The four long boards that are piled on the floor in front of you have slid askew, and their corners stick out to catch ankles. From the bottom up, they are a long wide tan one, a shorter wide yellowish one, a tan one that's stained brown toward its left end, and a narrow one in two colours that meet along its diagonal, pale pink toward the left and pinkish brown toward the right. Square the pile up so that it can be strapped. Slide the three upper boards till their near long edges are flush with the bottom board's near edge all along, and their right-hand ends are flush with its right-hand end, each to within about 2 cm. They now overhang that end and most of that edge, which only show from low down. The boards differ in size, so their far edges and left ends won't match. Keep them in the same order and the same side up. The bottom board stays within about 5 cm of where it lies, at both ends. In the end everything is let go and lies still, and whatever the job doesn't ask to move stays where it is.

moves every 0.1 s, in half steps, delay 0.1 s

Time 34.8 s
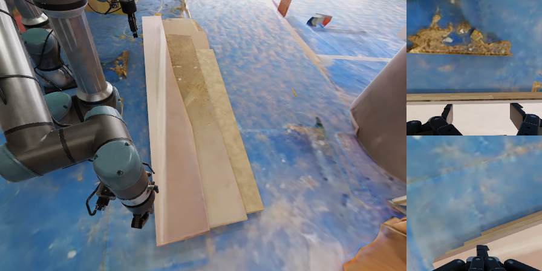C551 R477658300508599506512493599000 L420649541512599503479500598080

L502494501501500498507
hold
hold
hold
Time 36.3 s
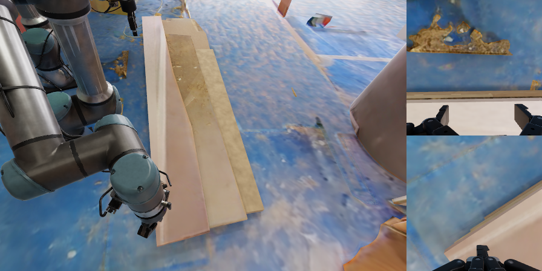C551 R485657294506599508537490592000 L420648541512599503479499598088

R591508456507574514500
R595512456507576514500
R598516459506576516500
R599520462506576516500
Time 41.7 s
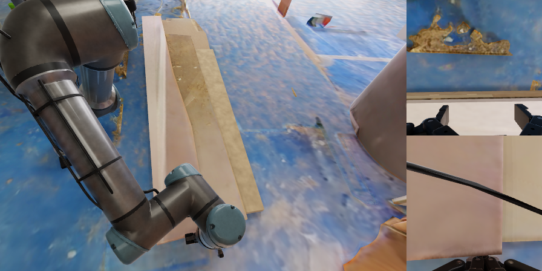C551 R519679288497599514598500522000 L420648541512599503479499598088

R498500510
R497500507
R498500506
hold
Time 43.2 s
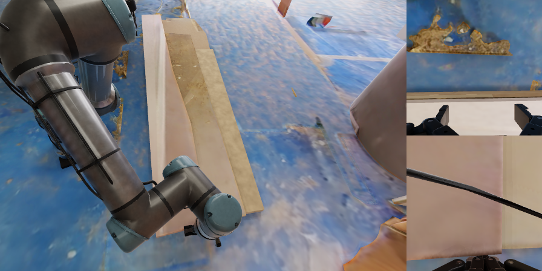C551 R518679294497599514598500522000 L420648541512599503479499598088

R491504535
R492504534
R493506532
R493506527
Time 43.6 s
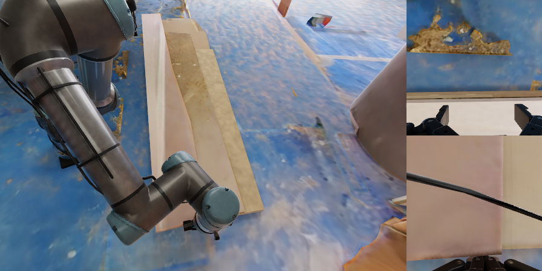C551 R517679297497599513598500522000 L420648541512599503479499598088

R493504525
R493504525
R494504530
R492506534
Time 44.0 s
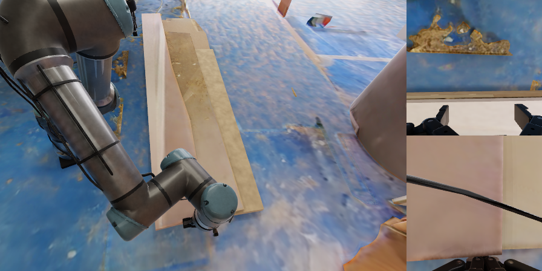C551 R517679298497599513598500521000 L420648541512599503479499598088

R492506534
R491506535
R492504538
R492504538
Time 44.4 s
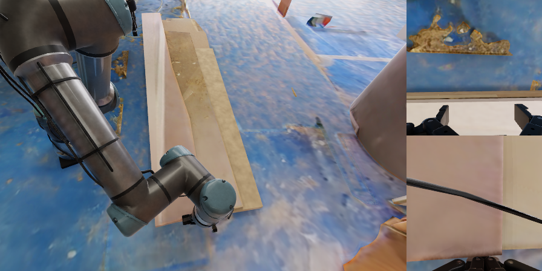C551 R517679301497599513598500521000 L420648541512599503479499598088

R490504544
R491504542
R491506542
R489506545
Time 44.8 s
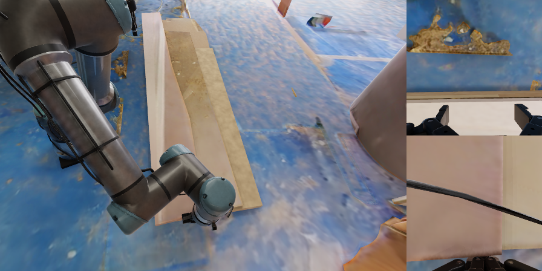C551 R516679302498599512598500521000 L420648541512599503479499598088

R490506548
R492504540
R491504535
R492506538
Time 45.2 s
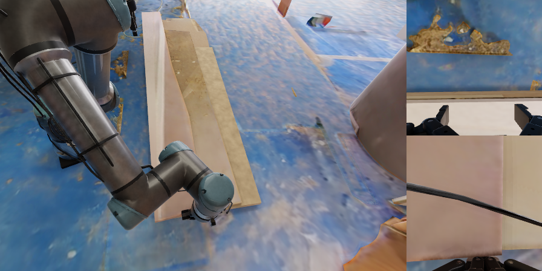C551 R516680304497599512598500521000 L420648541512599503479499598088

R492506540
R492506538
R492508540
R492508540
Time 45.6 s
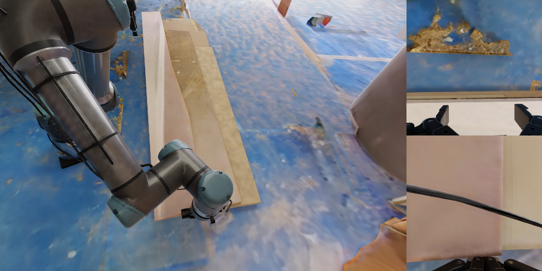C551 R515680306498599512598500521000 L420648541512599503479499598088

R492508534
R491508535
R491508535
R493510532
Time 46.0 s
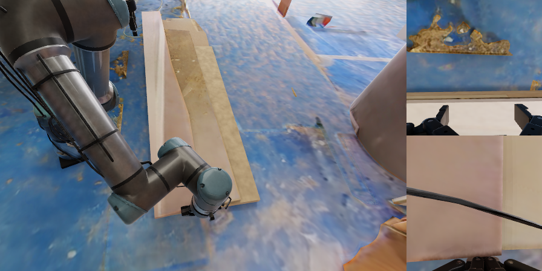C551 R515680307498599512598500521000 L420648541512599503479499598088

R493508527
R493508527
R493506527
R493506527
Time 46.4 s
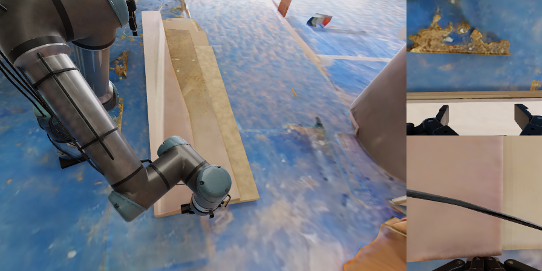C551 R515680309498599512598500521000 L420648541512599503479499598088

R493504527
R494504524
R493504521
R495504517
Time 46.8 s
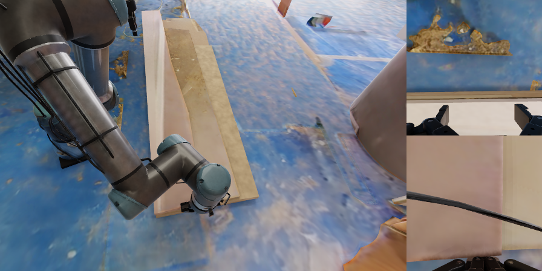C551 R515680310498599513598500521000 L420648541512599503479499598088

R495502517
R495502517
R500500500500500500500
hold
R501500498
R502500496
R501500494
R501500492
R501500492
R501500494
R501500494
R500500496
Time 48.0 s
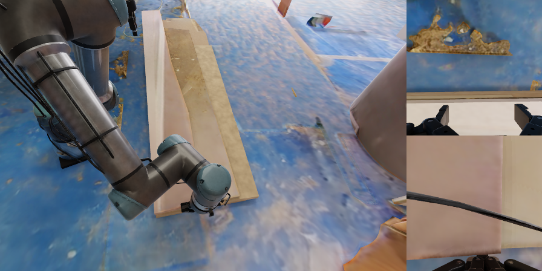C551 R515679309498599513598500521000 L420648541512599503479499598088

hold
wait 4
R502466486500500500540
R505430472500500500540
R506390470500500500540
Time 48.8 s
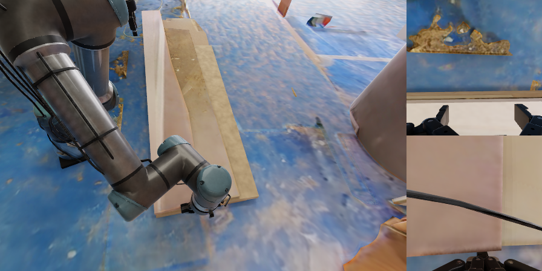C551 R515679309497599513598500521000 L420648541512599503479499598088

R507362473500500500540
R505346478500500500540
R503338482500500500540
R502334486498500499540
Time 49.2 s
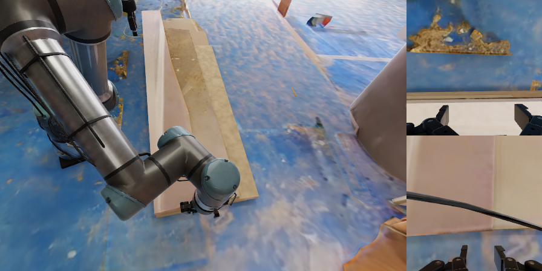C551 R516662305497599513598500521040 L420648541512599503479499598088

R504332486498500499540
R503332488498500499540
R503332488500500500528
R501372492500500500514
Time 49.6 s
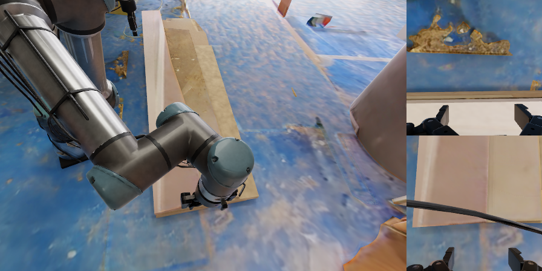C551 R516642303497599513598500521080 L420648541512599503479499598088

R501412494500500500508
R499448497
R500472500
R500486500
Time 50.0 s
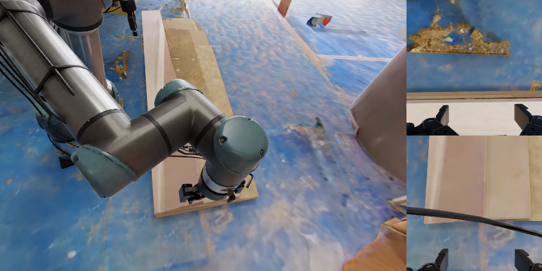C551 R516632302497599513598500521087 L420648541512599503479499598088

R500492500
hold
hold
hold
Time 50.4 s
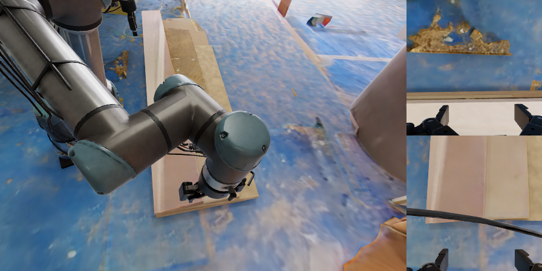C551 R516631302497599513598500521087 L420648541512599503479499598088

R500504500
R500506500
R500506500
R499504502
hold
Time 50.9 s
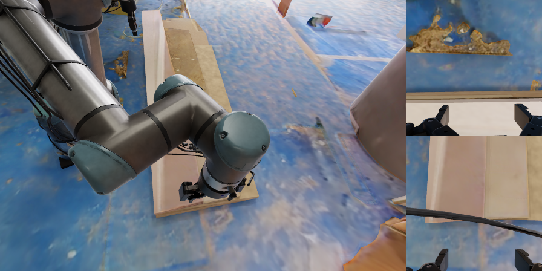C551 R516631302497599512598500521087 L420648541512599503479499598088

hold
hold
hold
hold
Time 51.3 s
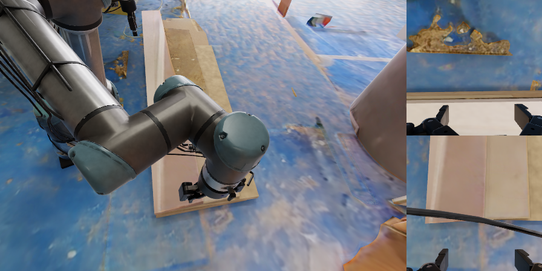C551 R516631302497599512598500521087 L420648541512599503479499598088

hold
hold
hold
hold
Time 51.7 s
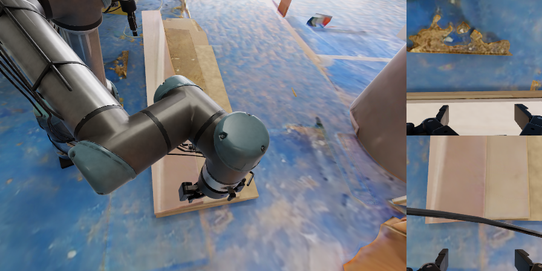C551 R516631302497599513598500521087 L420648541512599503479499598088

hold
hold
hold
hold
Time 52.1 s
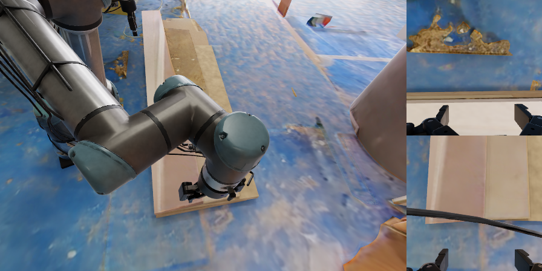C551 R516631302497599513598500521087 L420648541512599503479499598088

done
